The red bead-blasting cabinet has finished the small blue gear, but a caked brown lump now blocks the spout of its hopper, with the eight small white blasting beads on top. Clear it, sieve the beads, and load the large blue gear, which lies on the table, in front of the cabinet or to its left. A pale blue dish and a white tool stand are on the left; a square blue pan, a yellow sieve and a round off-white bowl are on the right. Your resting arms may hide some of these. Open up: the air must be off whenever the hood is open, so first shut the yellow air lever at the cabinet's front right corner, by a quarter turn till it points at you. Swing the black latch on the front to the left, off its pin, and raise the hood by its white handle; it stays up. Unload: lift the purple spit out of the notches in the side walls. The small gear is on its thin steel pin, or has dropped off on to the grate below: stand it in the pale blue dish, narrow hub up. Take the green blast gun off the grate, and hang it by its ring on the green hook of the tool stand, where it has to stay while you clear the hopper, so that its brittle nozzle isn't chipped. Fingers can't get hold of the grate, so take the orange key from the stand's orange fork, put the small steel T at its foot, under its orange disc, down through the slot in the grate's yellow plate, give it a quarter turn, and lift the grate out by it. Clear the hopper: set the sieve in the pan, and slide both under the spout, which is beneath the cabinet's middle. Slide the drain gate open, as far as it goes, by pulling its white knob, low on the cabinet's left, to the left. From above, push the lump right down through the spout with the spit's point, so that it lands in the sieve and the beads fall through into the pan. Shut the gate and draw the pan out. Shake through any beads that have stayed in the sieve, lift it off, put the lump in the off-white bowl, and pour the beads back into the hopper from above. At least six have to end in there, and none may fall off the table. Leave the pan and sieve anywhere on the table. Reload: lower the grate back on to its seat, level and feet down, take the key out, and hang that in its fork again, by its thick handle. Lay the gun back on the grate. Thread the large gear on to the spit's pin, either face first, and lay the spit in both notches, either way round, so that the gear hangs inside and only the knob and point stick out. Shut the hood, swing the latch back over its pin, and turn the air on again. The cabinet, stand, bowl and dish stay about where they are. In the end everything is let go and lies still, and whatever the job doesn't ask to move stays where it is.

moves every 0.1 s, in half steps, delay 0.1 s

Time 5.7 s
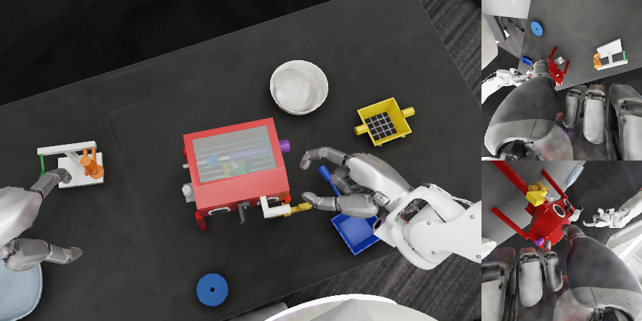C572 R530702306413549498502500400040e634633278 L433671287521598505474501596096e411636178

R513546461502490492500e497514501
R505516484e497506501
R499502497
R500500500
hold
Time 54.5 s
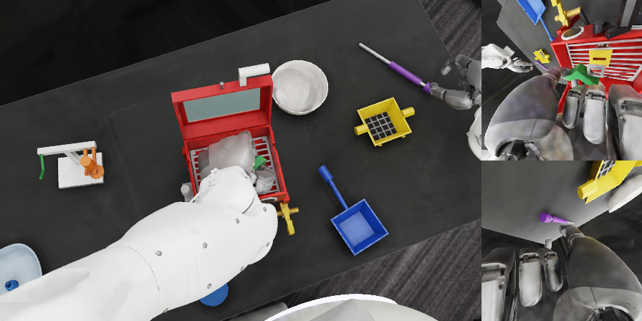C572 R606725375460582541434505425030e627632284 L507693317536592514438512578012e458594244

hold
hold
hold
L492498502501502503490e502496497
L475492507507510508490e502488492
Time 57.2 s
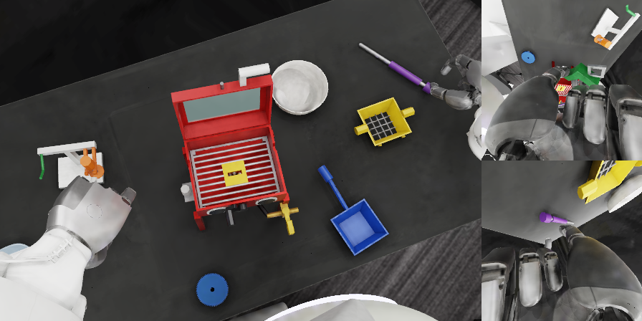C572 R606725375460582541434505425030e627632284 L449679292480596519526487596012e461571218

L470530545507518511490e458536536
L462540550506520513490e451544541
L456548553506522513490e446554542
L449558549508524514490e444564541
L442566541508522514490e446570538
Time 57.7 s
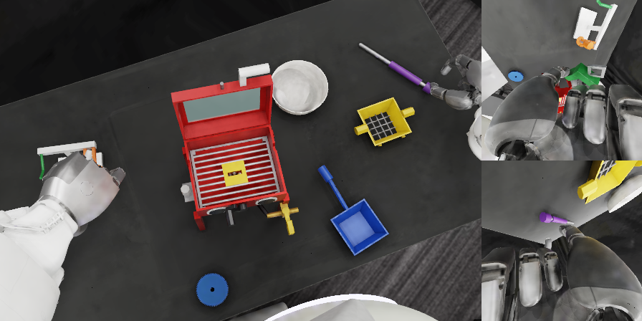C572 R606725375460582541434505425030e627632284 L438690306473591531548485586012e449584227

L438572531507522516490e447574532
L435578520506522517490e450578527
L433580508503518515490e454578520
L434580499501518514490e460576514
L439576490501516514490e466570511
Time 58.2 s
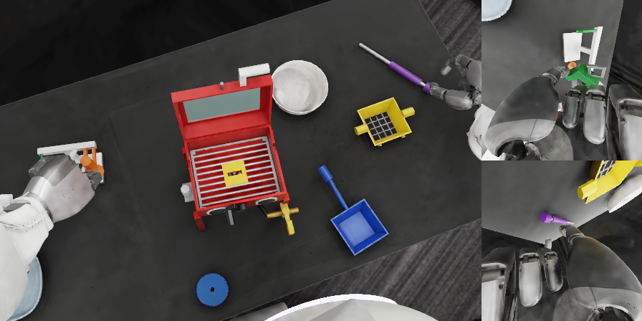C572 R606725375460582541434505425030e627632284 L420711311466585541567490574012e436603234

L445568482499514513490e472560505
L455556481498510511490e477550500
L466542483499506506490e485536498
L481524489498504503490e491522499
L493508496e497508501
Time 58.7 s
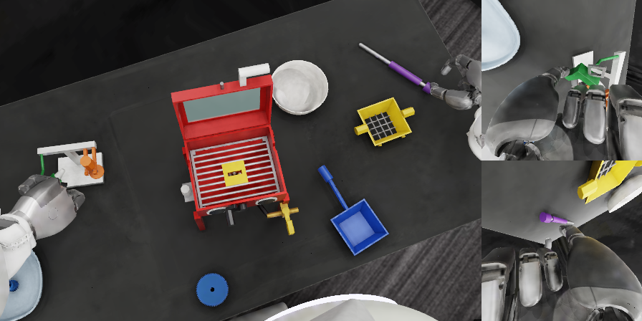C572 R606725375460582541434505425030e627632284 L410724306463582544573497568012e431615235

hold
hold
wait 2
L499502506502502497490
L498506511505504496490
L497512512
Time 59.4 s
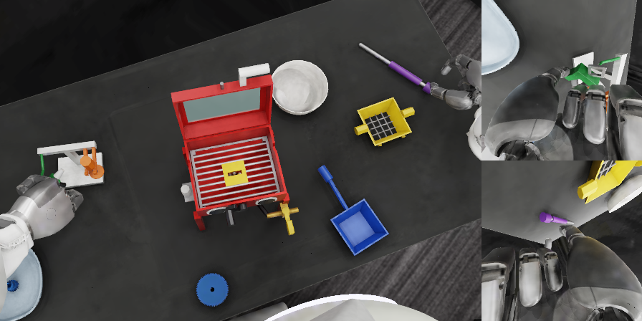C572 R606725375460582541434505425030e627632284 L409724308465582545575495566012e430618235

L497512517
L499512518
L499512518e492524498
L499512518e490526494
L494512515
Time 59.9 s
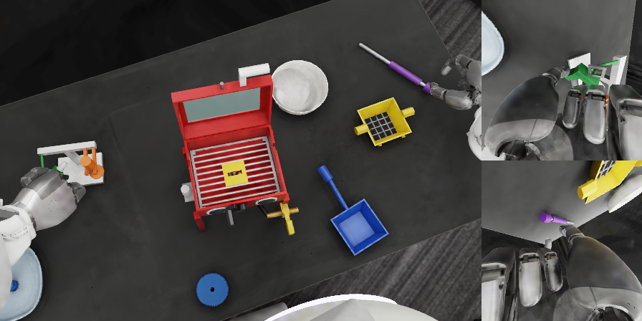C572 R606725375460582541434505425030e627632284 L409727313465582546575495566012e430623236

L498510508
L502508501
L500504500501500498521
L500500500501500498521
L500500500500500500514
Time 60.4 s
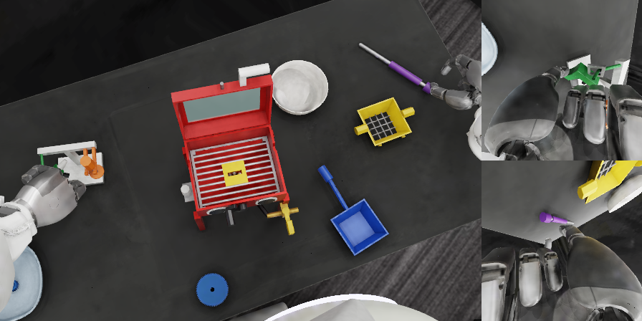C572 R606725375460582541434505425030e627632284 L408729314466582546575494566026e429626236

hold
hold
hold
hold
L507476481
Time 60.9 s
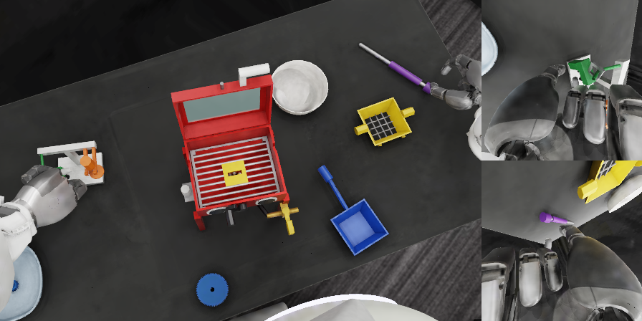C572 R606725375460582541434505425030e627632284 L408729314466582546575494566028e429623235

L515452462
L507436472
L504432481e488440461
L503460490e490468473
L498490499
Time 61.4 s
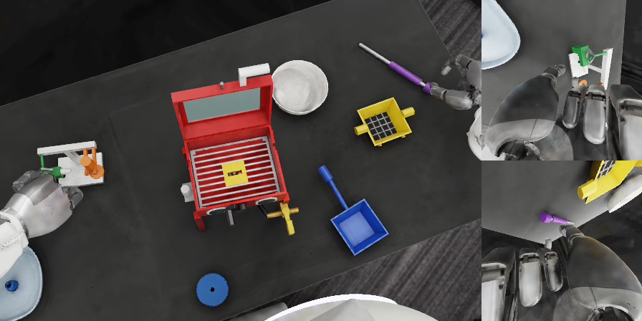C572 R606725375460582541434505425030e627632284 L411715307465582546575494566028e427612229

hold
hold
hold
hold
hold
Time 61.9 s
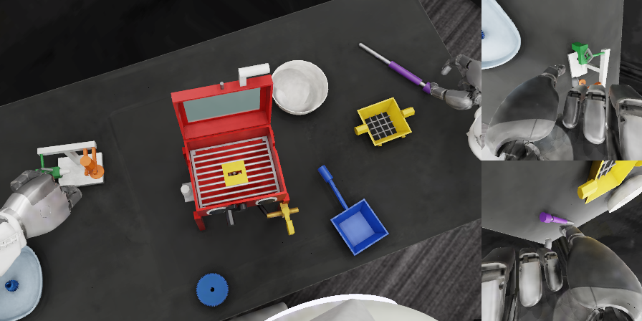C572 R606725375460582541434505425030e627632284 L411715307465582546575494566028e427611229

hold
hold
hold
hold
hold
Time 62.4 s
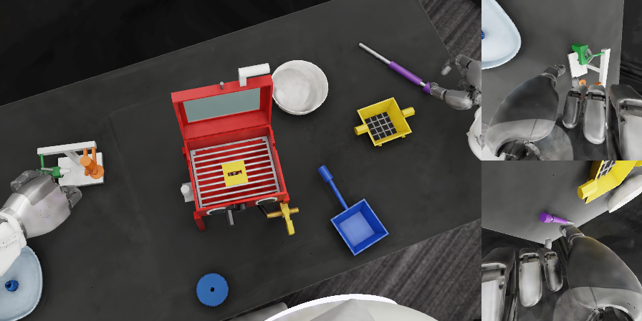C572 R606725375460582541434505425030e627632284 L411715307465582546575494566028e427610228

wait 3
L500472500500484496505
L500446500501468494505
L499436502503464495500
L499436502503464495500
L499464502502480497500
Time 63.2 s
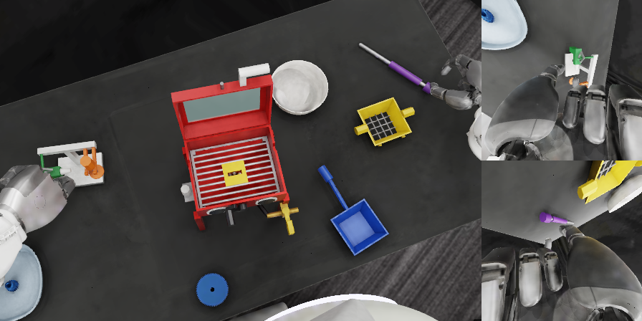C572 R606725375460582541434505425030e627632284 L411703307459583537555490583032e428603224

L500492500
hold
hold
L514500524503492499500e509502517
L555506573504476498500e530512552
L594518598503468495500e547522575
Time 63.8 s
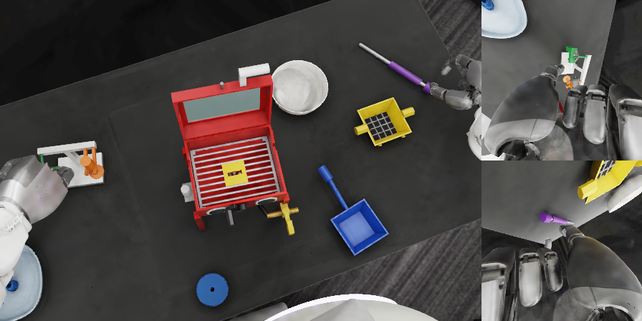C572 R606725375460582541434505425030e627632284 L416702315456583534545488589032e430601226

L587524569499476495500e541520561
L542514524498492499500e519510527
L507502504
hold
hold
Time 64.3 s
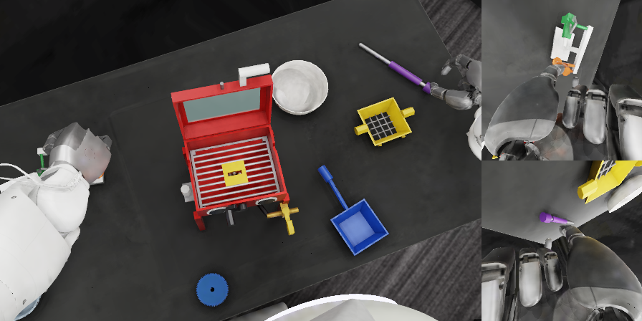C572 R606725375460582541434505425030e627632284 L427705323454584529536487593032e436604235

hold
L500510500
L500520500
L500522500
L500522500
L500522500
L500522500
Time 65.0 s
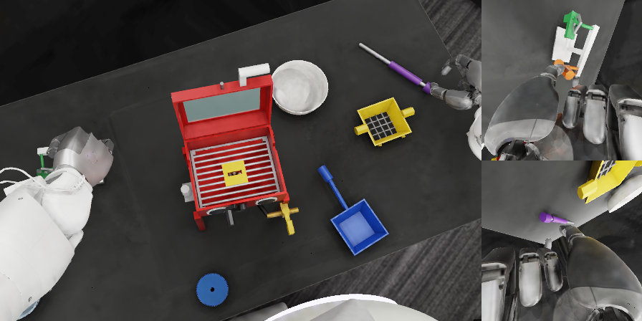C572 R606725375460582541434505425030e627632284 L427711323454584529536487593032e436607237

L500512500501498498474
L500502500501498498474
L500500500500500500491
L500500500500500500491
L500500500500500500491
